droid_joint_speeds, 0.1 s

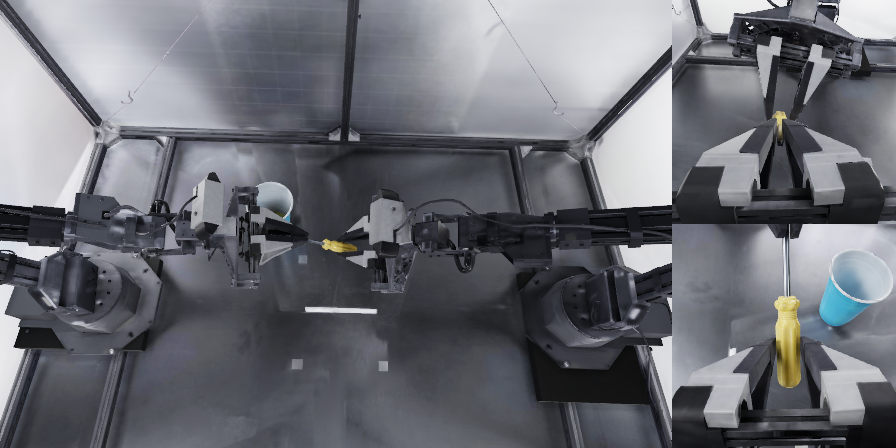R joints -7 -5 32 -7 9 -5, 64 3 208, 10 81 -58, 99 -1 16, 18. L joints 9 -25 54 12 -15 -10, 57 72 261, 12 -96 -25, -99 -12 0, 3. Camera -185 23 839, 42 -1 -91, 3 -100 2

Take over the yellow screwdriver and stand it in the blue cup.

[0.00, 0.00, 0.00, 0.00, 0.00, 0.00, 0.92, 0.00, 0.00, 0.00, 0.00, 0.00, 0.00, 1.00]
